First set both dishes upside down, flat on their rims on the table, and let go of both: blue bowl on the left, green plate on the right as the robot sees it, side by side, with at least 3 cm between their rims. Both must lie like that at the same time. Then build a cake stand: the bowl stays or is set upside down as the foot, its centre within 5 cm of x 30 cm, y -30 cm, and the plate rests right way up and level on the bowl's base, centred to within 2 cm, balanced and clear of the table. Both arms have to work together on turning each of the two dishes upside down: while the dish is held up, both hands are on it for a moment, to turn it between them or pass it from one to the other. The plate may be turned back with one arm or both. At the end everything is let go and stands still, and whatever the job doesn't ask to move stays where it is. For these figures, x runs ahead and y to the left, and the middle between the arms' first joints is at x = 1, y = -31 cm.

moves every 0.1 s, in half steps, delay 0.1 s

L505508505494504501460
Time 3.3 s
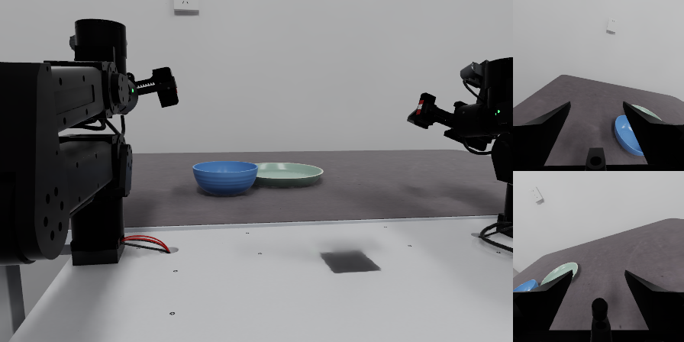C511 R585516452470515594592532524093 L444504428491505599597477510093

L510516510485510503460
L519524514476516505460
L525524518472522506474
L527528518470524506486
L527528518470524506500
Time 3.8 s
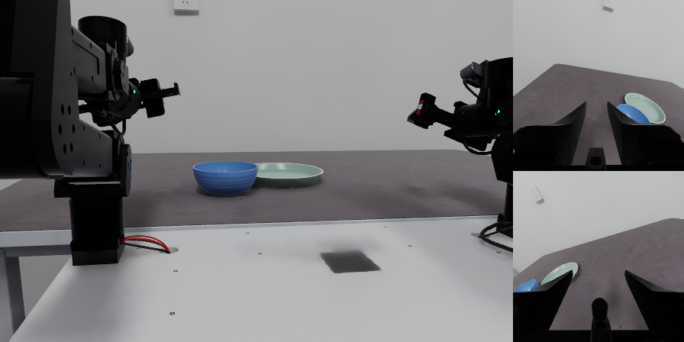C511 R585516452470515594592532524093 L447510431499522598598480505035

L527528518470524508500
L527528518470524508500
L527528518470524506500
L527528518470524506500
L518516512483516504500
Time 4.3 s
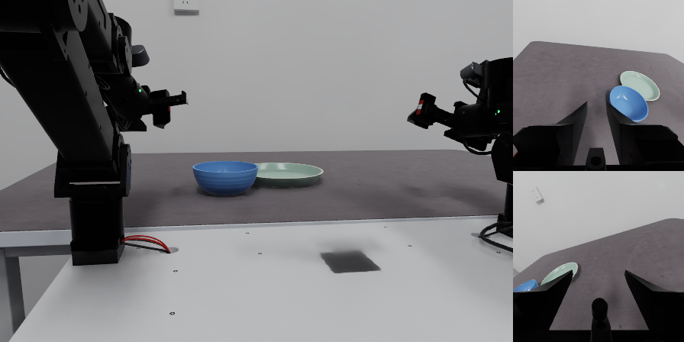C511 R585516452470515594592532524093 L452518435514547587598484493033

L516514510485516505500
L518514512483516504500
L520514512483516503500
L513508507489510502500
L511506504491510502500
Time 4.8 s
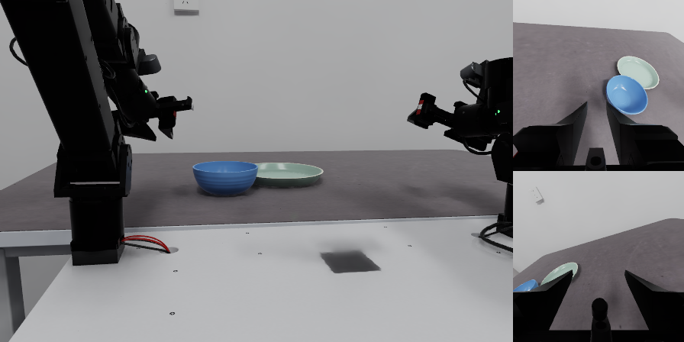C511 R585516452470515594592532524093 L455522438521560577598485485033

L511506506489510502500
L513508507489512502500
L513508507489512502500
L515508507490512500500
L513504505492508500500
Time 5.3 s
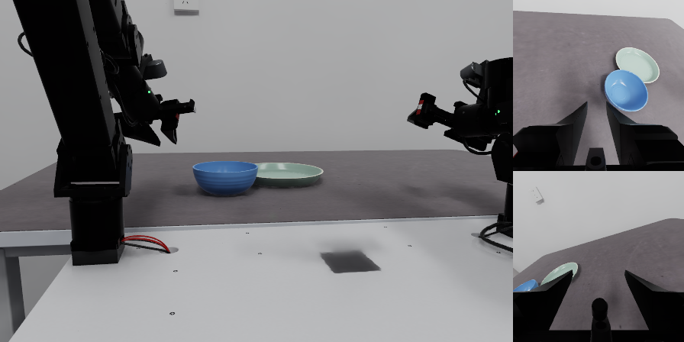C511 R585516452470515594592532524093 L456525439525567570597485481033

L510500502496506499500
L504498501
L503498503
L504498501
L504496501
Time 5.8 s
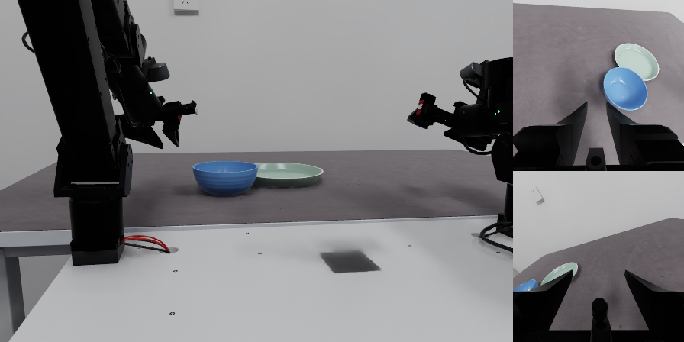C511 R585516452470515594592532524093 L457526439526570567596484479033

L503496503
hold
hold
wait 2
L514512511
L528526524
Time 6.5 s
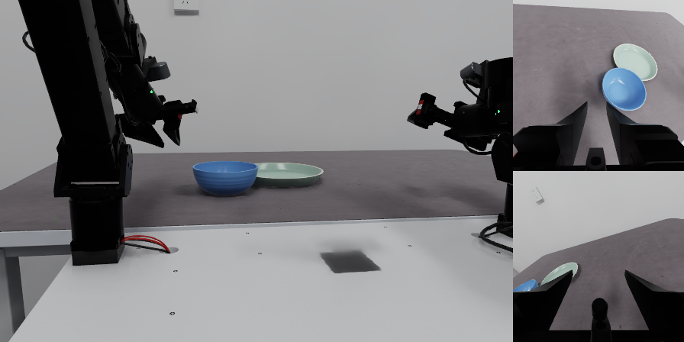C511 R585516452470515594592532524093 L458525440528569567596484477033

L531538539
L528544541
L522538540502494500500
L509522524502494500500
L504520519
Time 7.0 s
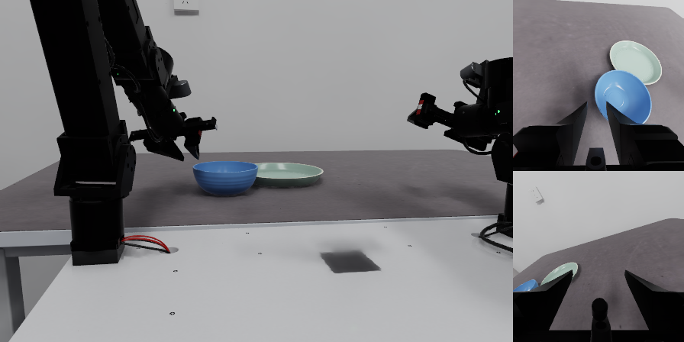C511 R585516452470515594592532524093 L466533447529569566596484476033

L504524519
L504524519
L501518516
L501514515
L501512515
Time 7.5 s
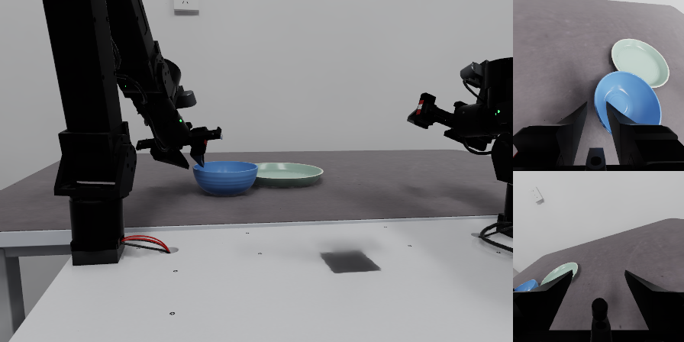C511 R585516452470515594592532524093 L467538451528570566596484476033

L499510514
L499508514
L501510513
L498508510
L497504505
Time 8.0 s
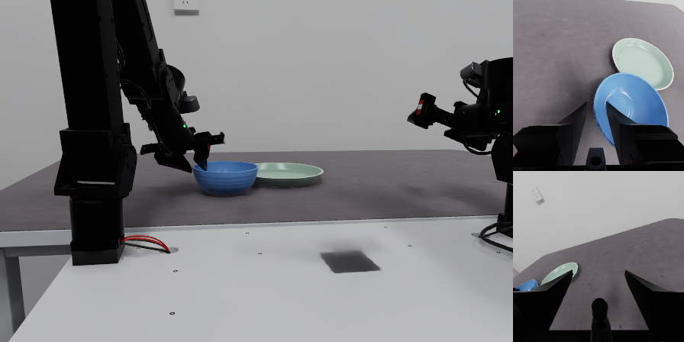C511 R585516452470515594592532524093 L469540454528570566596484476033

L495500503
L495502503
L496502501
L496502501
hold
hold
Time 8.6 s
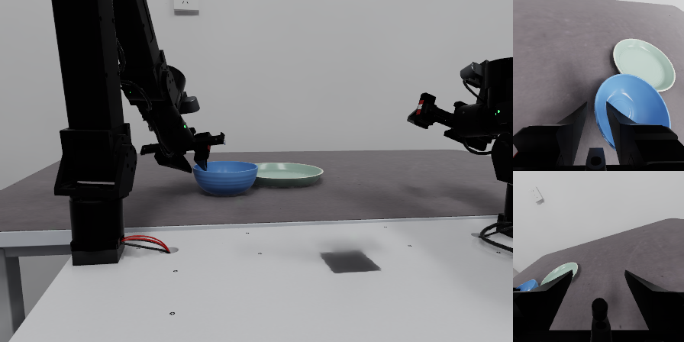C511 R585516452470515594592532524093 L468540454527569567596484477033

hold
hold
R486492507499494494460 L498502500500500500468
R474486515497488487460 L500502500500500500468
R460468524499484477468 L500502498500500500483
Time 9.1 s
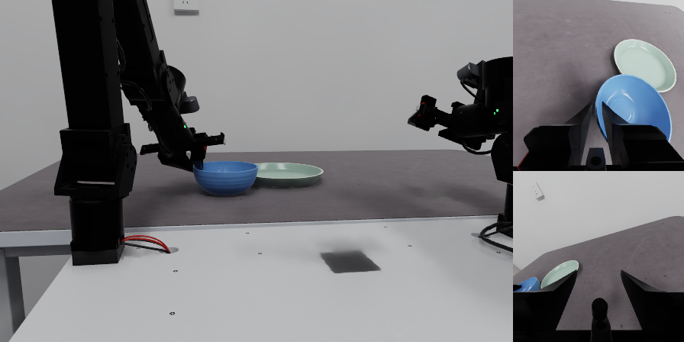C511 R583517452469517593592531525079 L468540455527569567596484478018

R453458531502480472487
R450458534502478470500 L504478501504500501500
R448460532500478469500 L509454506508500502500
R451466530500478471500 L521434517518500504496
R457472528498480473500 L530426525525500505496
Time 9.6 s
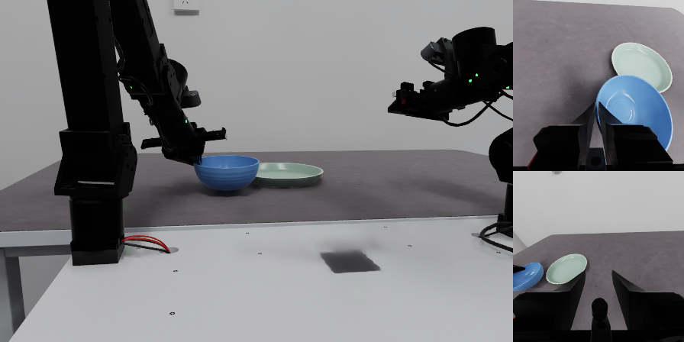C511 R570508459456529585590512543047 L469536455526567569596486477006

R467484520496486479500 L526440522523500505496
R463480521497484477500 L527444528527500506496
R456476525494480472500 L536442534535500507496
R449472530495476468500 L541436539541500507496
R449476528495476468500 L540436541543500507496
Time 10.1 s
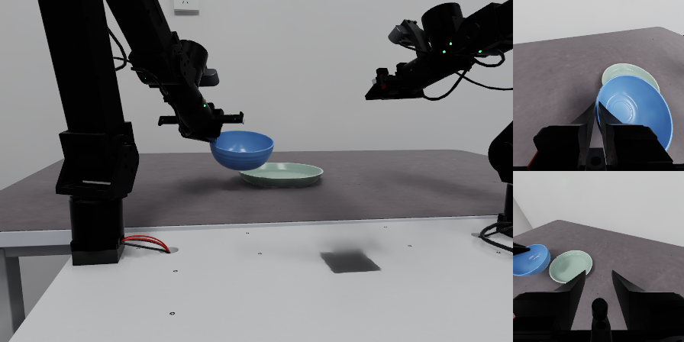C511 R559502465450541576582496557047 L477524460524553581596497474006

R449478528495476468500 L539440539541500509496
R449476528493476468500 L539440537541500509496
R449478528493476466500 L541436537543498509496
R449480526493476466500 L541430537545498510496
R451482526493476468500 L541430537543500507496
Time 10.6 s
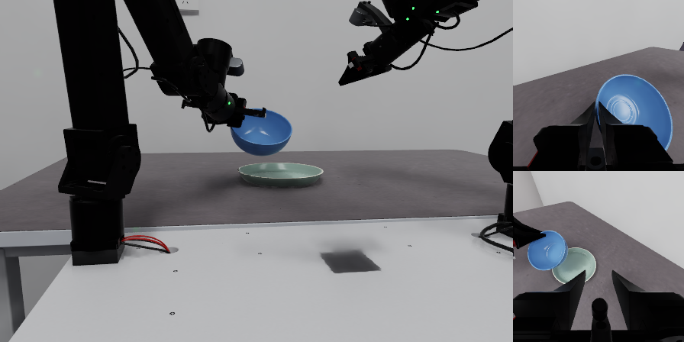C511 R546493473447556564566480572047 L487514468522529593596513474006

R451482526493476468500 L540432535543500507496
R471494512492484478500 L524452521530500504496
R476496509492486480500 L521454519526498503496
R472492515492486478500 L524456521525498505496
R470492516494486478500 L526458520527500506496
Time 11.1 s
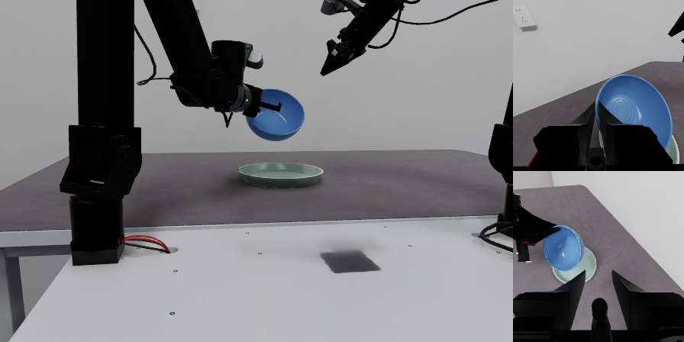C511 R536488479450568554549471582047 L495505475522506597594525478006

R484504507495492487500 L516468514520500502496
R489504506494492489500 L512470511516500501496
R484500509496492489500 L512472511514500501496
R482500508496492489500 L514474511514500501496
R487504505496494489500 L512478511512498501496
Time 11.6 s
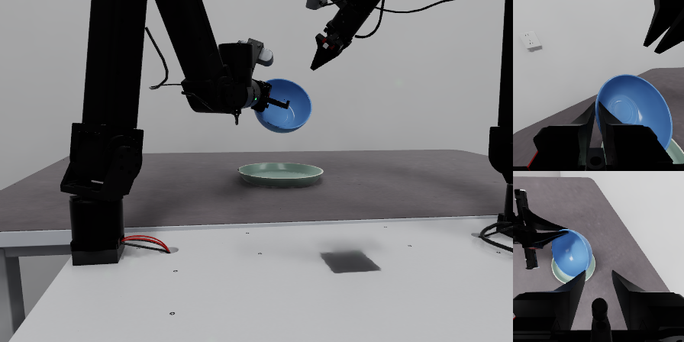C511 R531485482453574549539468586047 L499500478522495597593530480006

R491502504496494491500 L510478508512498501496
R489502504496494491500 L509480508512500502496
R489504506496494491500 L509480508512500502496
R489506506494496491500 L509482506510500500496
R495508503495498495500 L505486503506500499496
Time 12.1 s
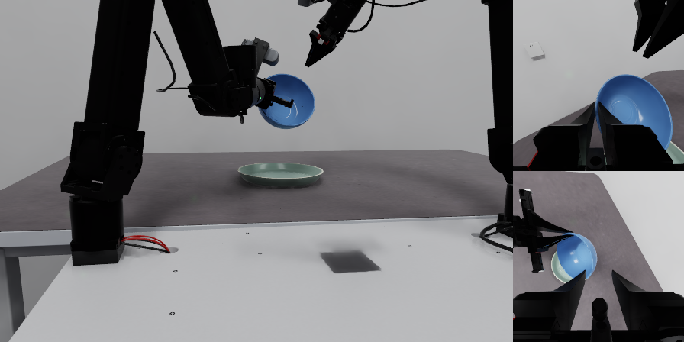C511 R528483483455577546533466588047 L501497480522488597593534483006

R498512500 L503488503
R500510500 L502492502
R498508500 L502492502
R498508500 L502494502
R500508500 L502494502
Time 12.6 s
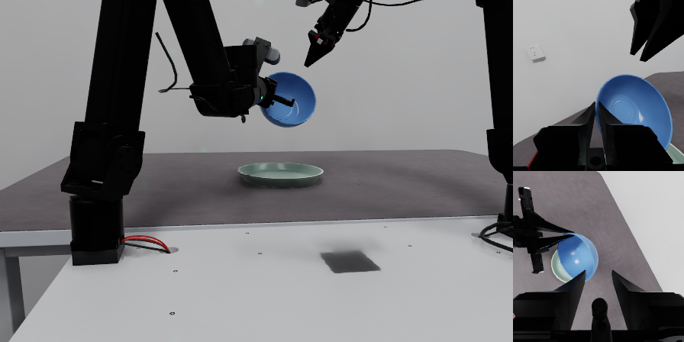C511 R528483483456578545532466589047 L502496480522487597593534483006

R500508500 L502496500
R498506500
R498504500
R500502498
hold
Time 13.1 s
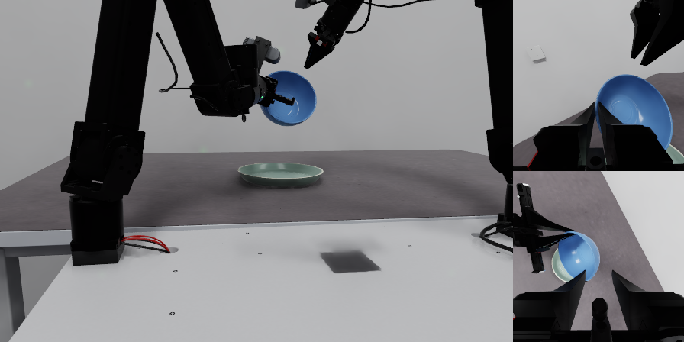C511 R528484483457578545532467589047 L502496480522486596593534483006

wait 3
R492514507502504502500
R485528511505508505500
R477538522505508505500
R476532528507508506500
R478528528507506506500
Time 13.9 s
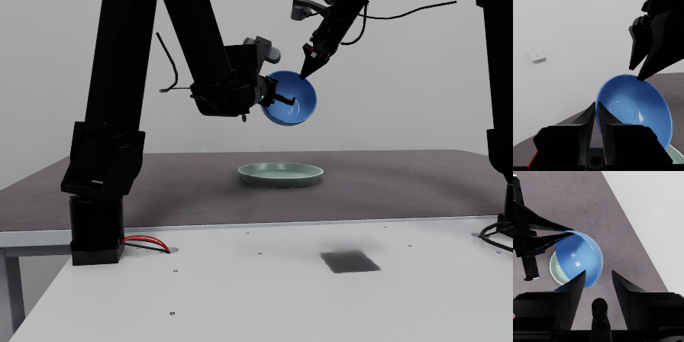C511 R525491485456577546535467588047 L502496480522486596593534483006

R486520517503504503500
R488514516
R488514516
R488518516
R489516514
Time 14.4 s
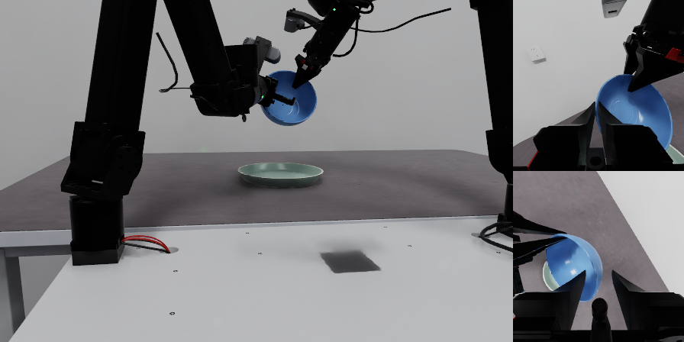C511 R522495489455576548537466587047 L502496480522486596593534483006

R491514512
R491512512
R491512512
R491512512
R494508509
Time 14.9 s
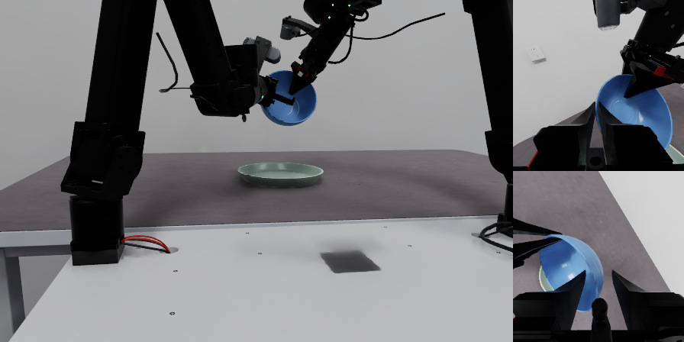C511 R520499491456576548536466587047 L502496480522486596593534483006

R497502505
R499500504
hold
hold
hold
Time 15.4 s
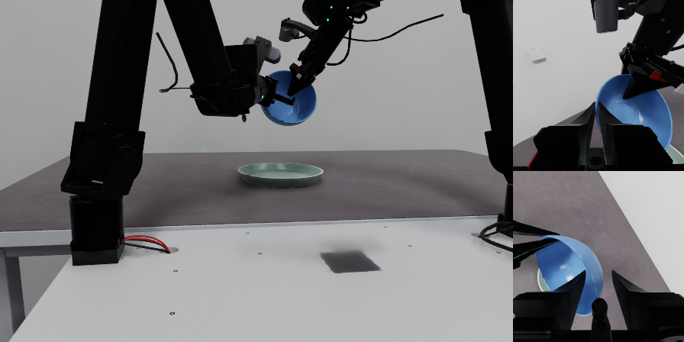C511 R520499491456575548537466587047 L502496480522486596593534483006

hold
hold
R500502500500502500460
R500500500500500500460
R500500500500500500469
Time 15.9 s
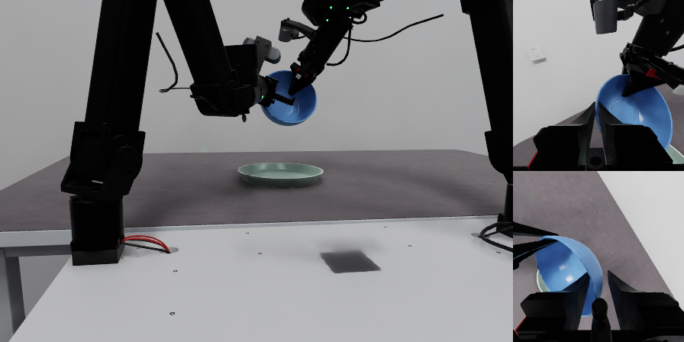C511 R520499492456575549538466586021 L502496480522486596593534483006

R498500500500500500489
R498500498498500500492
R498500498498500500492
R498500498500500500492
hold
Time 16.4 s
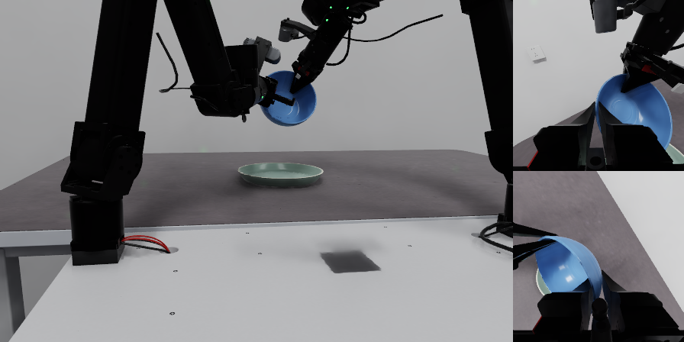C511 R520499492456575549538466586009 L502496480522486597593534484006

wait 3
L500498500502500500528
L500498500502500500528
L500500500500500500519
R503496505 L500510502
R503496505 L500510502
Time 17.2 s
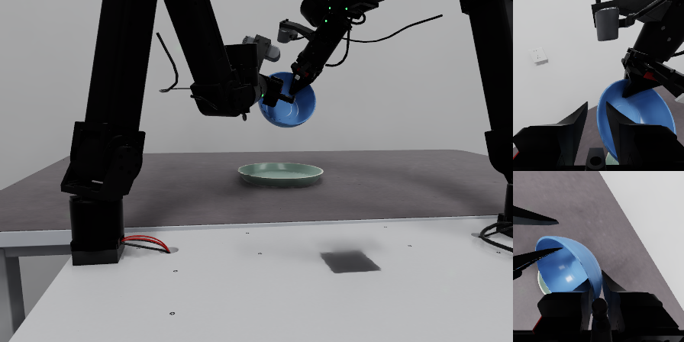C511 R519500491457576549537466586009 L502494480522484596593533484032

R501496504 L500508500
R501496504 L500506500
R500496502 L493510474
L487514448496500499500
R520492502504498499492 L482514433491498492500
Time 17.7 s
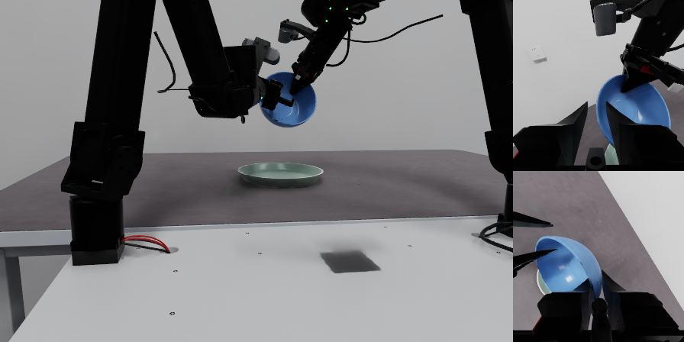C511 R520500491457576549538466586009 L501497477523487596592534483032

R543486501509496498492 L478512432487494485500
R543484501509494496492 L479516446484494486500
R546486495520490494492 L482520470477492483500
R554490487529484490492 L485524483470492477500
R550490486535482487492 L486528489467490474500
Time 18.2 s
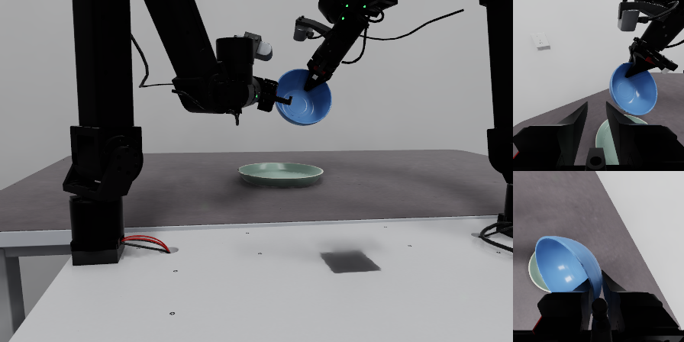C511 R530498491457572554533457584009 L498499465519497598596522482032

R535490487539482488492 L489528494465490472500
R528496485540482486492 L488524498465490472500
R527496487540484486492 L489524496465492472500
R527492489539484488492 L489524496467490473500
R525492487541484488492 L491524496467492473500
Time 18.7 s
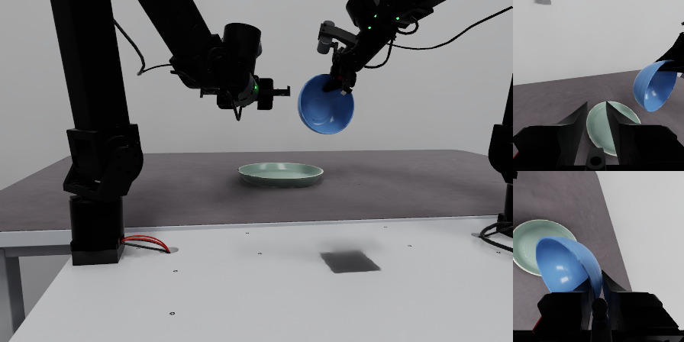C511 R538497487455561566518434573009 L496505463514518597599500486032

R526494485542484486492 L493522496467492473500
R524494485540484486492 L493522494465492472500
R526492485539484488492 L493520494465492472500
R524492483539482488492 L491520494467492473500
R522492482539482488492 L491520494467492473500
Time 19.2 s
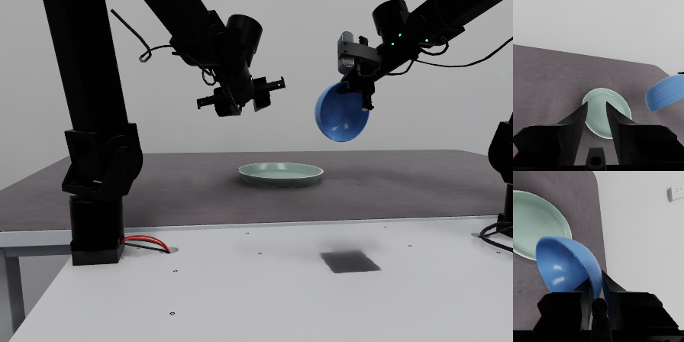C511 R545498482452544576503414551009 L494510462514541590597477496032

R522492482542482486492 L493518494467492473500
R524492483542482486492 L495518495467492473500
R523490480542482486492 L495522493467492473500
R511490488526488491492 L493520492467492473500
R501490494513494497492 L493518494467492474500
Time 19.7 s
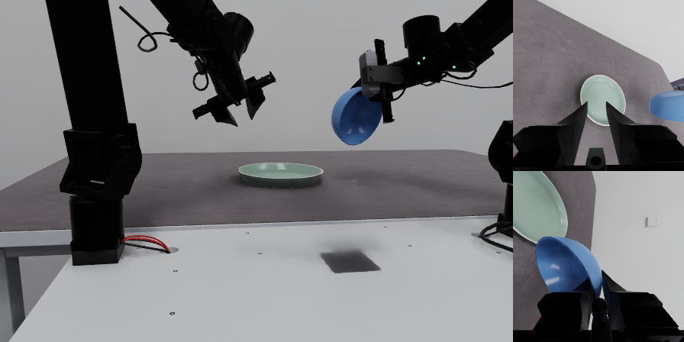C511 R552498478444524580488403520009 L492515461520563575589456514032

R498494498 L495518495467492474500
L495518495467492474500
L495518493467492473500
L495518493467492473500
L495520495467494474500
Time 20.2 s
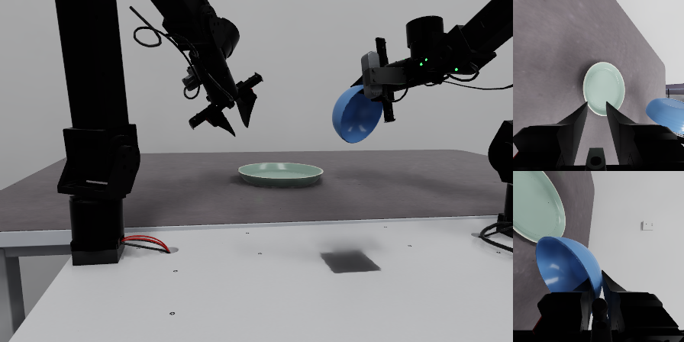C511 R552497477443521580487402517009 L490520460530576558576444534032

L495522495469494475500
L497526495476494480500
L500526498484496486500
L502522500491498492500
L500518502495498495500
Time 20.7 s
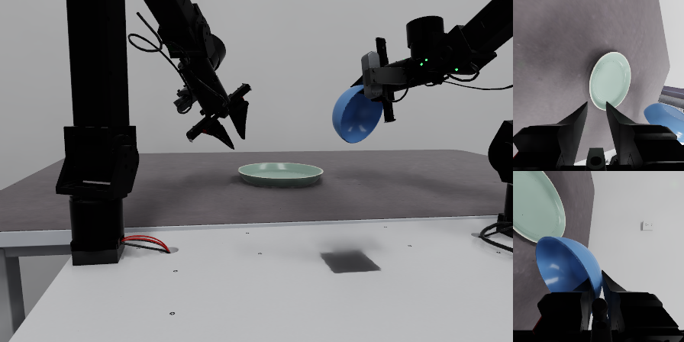C511 R552497477443521580487402516009 L489526459540581543565442549032

L498518502495498495500
L498516502497498495500
L498516500497498497500
L498516500497498497500
L498514500497500497500
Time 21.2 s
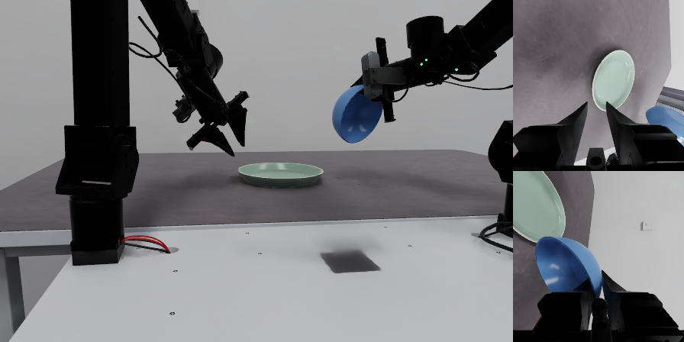C511 R552497477443521580487402516009 L489530459543581540562442553032

L498508502
hold
hold
hold
L512522511
L521540519
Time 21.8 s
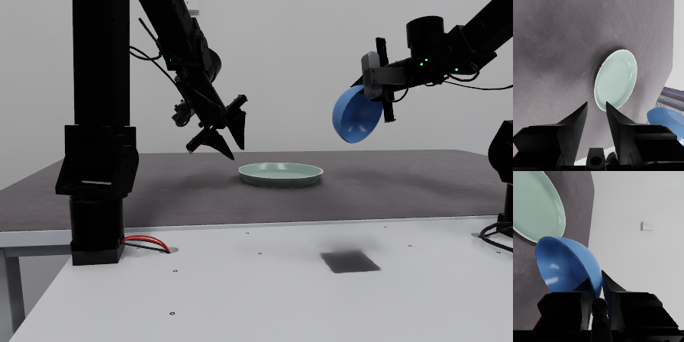C511 R552497477443521580487402516009 L489532459544581538561442554032

L517534514
L513526515
L515526517
L515528515
L511520515
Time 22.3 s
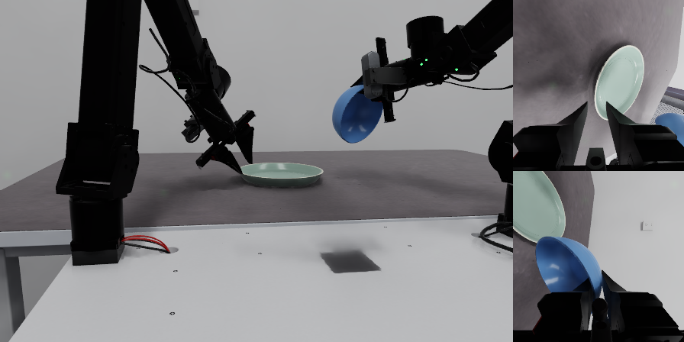C511 R552497477443521580487402516009 L494540462544581537561442554032

L509514516
L507510514
L508510512
L508510512
L506510511
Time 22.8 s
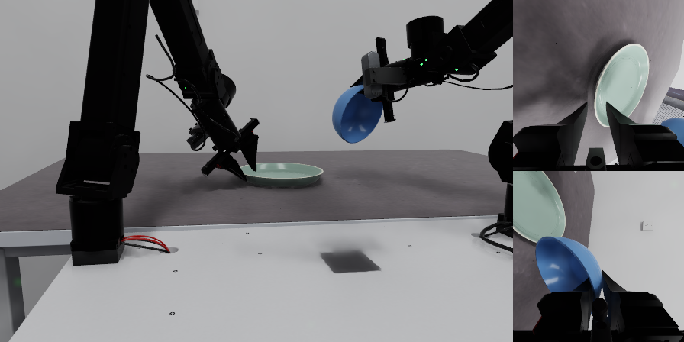C511 R552497477443521580487402516009 L496544464544581537561442554032

L506508511
L502504509
L501500506
L501498504
L499500504
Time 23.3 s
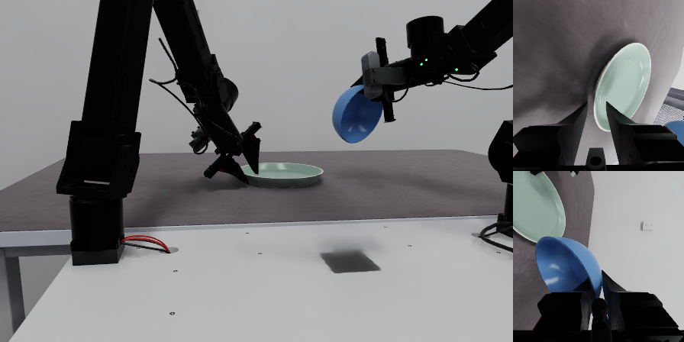C511 R552497477443521580487402516009 L497546465544581538561442554032

L499498504
L499498504
hold
hold
hold
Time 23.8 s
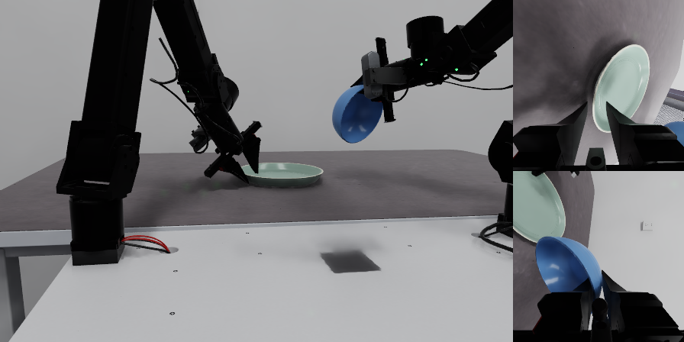C511 R552497477443521580487402516009 L497545465544581539561442554032

hold
L500502500500500500468
L500502500500500500468
L500500500500500500483
L500498500500500498495
hold
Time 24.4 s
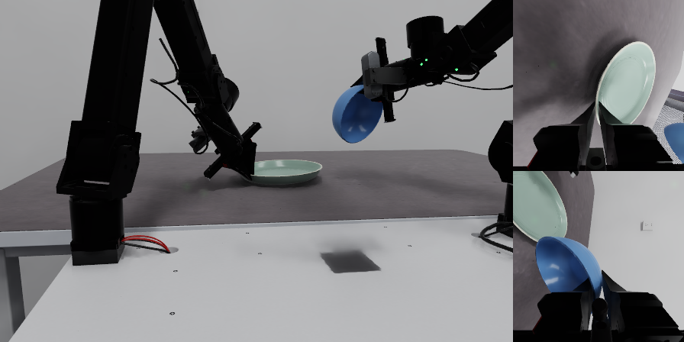C511 R552497477443521580487402516009 L497546465543582538561442554006

hold
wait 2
L498474502506502501496
L493448503509502506496
L482434508522504513496
L472434515531506519496
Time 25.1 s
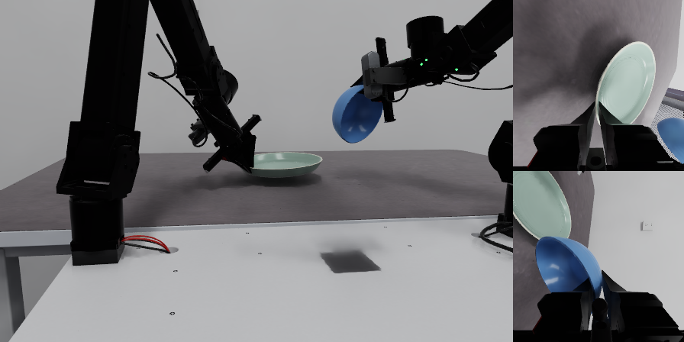C511 R552497477443521579487402516009 L496540465543580541562441551006

L470448518534508522496
L468462518534510524496
L466468517536510524496
L468464518538508522496
L469462520538508522496
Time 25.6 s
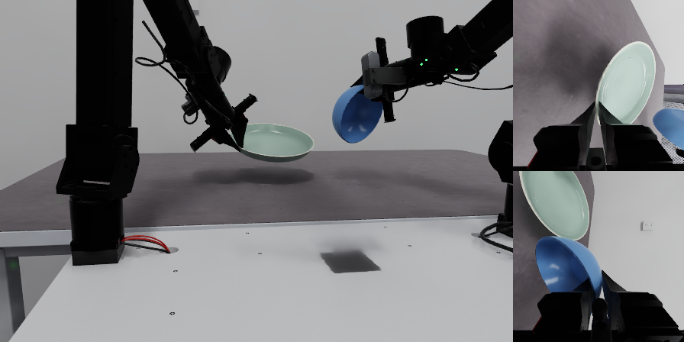C511 R552497477443521579487402516009 L489530468534573559574440531006

L471462522538508522496
R484504497502496502492 L469462522538508522496
R467506491503494505492 L469460522540508523496
R448512485505492507492 L469458522540508523496
R438512485507492508492 L471458520540508523496
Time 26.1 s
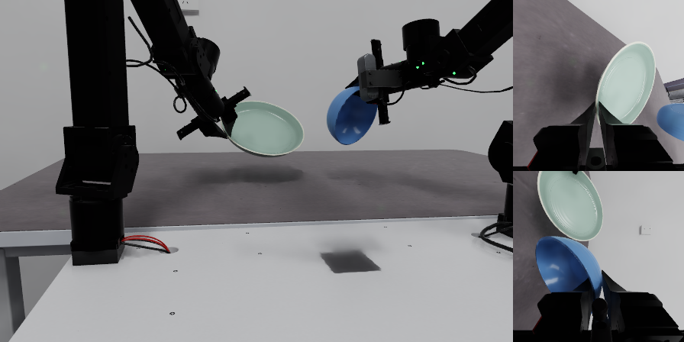C511 R547498475440519577487402515009 L482523472528560575585448509006

R434510484507492508492 L471458520538508522496
R433508486508492510492 L471456520538508522496
R433508486508492510492 L471454520541508521496
R436510484508492510492 L473454519541510521496
R436508484508492510492 L474454517541510521496
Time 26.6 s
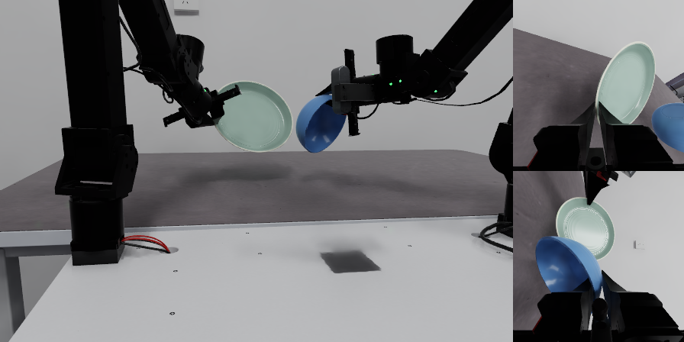C511 R530502470431512571491401508009 L475516476525541588592463491006

R433508486508492512492 L476454515541510521496
R433506486510490512492 L476454515539510520496
R433504486510490512492 L476456515538510522496
R433510486510492510492 L476458515538510522496
R435514486508492510492 L479458514539510520496
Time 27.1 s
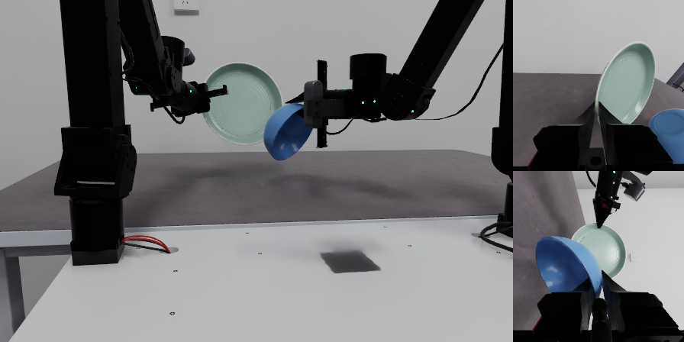C511 R512506465423504564497400502009 L468508480527519594596483476006

R463508492505496507492 L488470508526508514496
R472514496505498505492 L491472506524508513496
R472522498505500505492 L489476506524508513496
R471530494503498505492 L486476507524506513496
R484514499 L491482504515502507496
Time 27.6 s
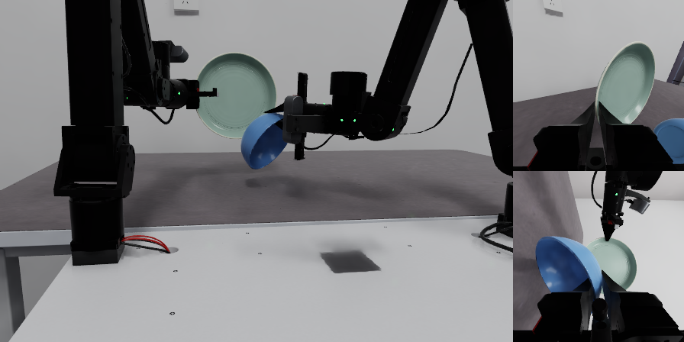C511 R502511462420498559501400498009 L464502482531503595595499469006

R491512502 L495484503513504507496
R493518503502502502492 L493484503513504507496
R494526501 L493484505513504507496
R495520503 L495484505511502504496
R495514503502502500492 L497484503509502504496
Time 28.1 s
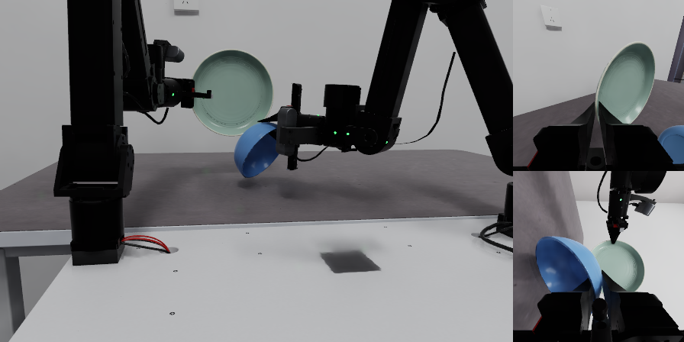C511 R499515461419496558502400497009 L462500483533497594594507467006

R497514503 L495484503509502504496
R498518502500500500492 L495486505509502504496
R498518502 L495488505509502504496
R498512502 L497490503507502504496
R500506502 L500490502
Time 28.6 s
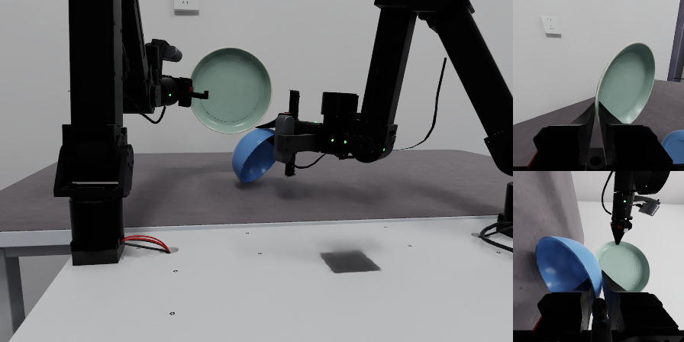C511 R498519461419496558503400496009 L461499484535492593593512466006

R500504502 L500492502
R500506502 L500494502
R502506502 L500494502
R502504502 L500494502
L500496502
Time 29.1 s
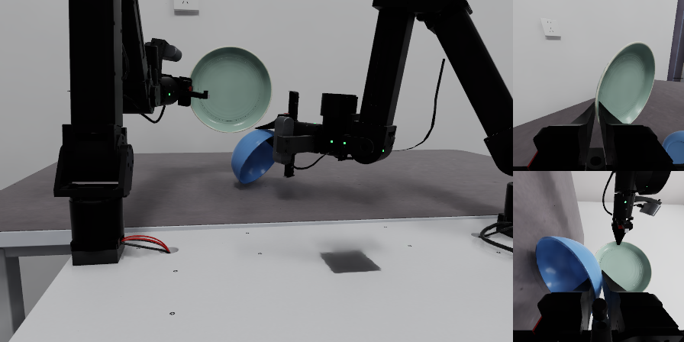C511 R498519461419495558503400496009 L461498484536491593593513466006

hold
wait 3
R509510494490502488540
R517522487481502475540
R519530486476500466540
R517542485471500461540
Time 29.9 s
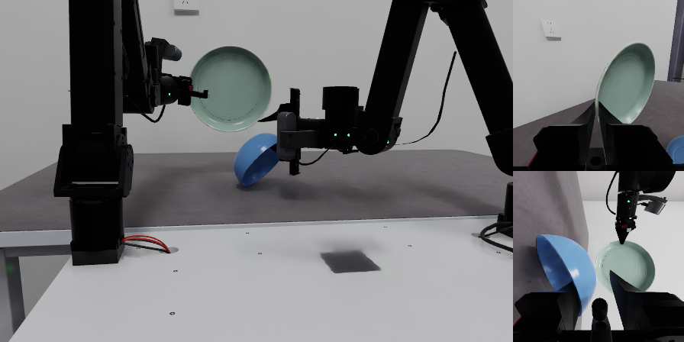C511 R500519460419505559495400502046 L461498484536491593593513466006

R517546487472500459540
R515546489471500461524
R513546488471498461508
R510546490471498461500
R510548492471500461500
